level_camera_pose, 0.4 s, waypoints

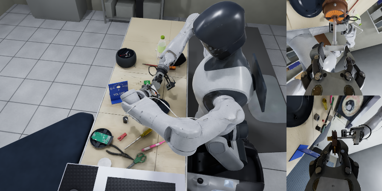R 71 970 889, -38 18 -91, 38 -86 -34, 15. L 61 883 790, 44 52 73, -50 -53 68, 61. Camera 1122, 1 76 65, 100 -1 0
R518742472462518409538414466015 L515721448544552573450447568061

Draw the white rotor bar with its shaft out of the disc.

R517743473461519410538414466000 L518714444544552573450447568020
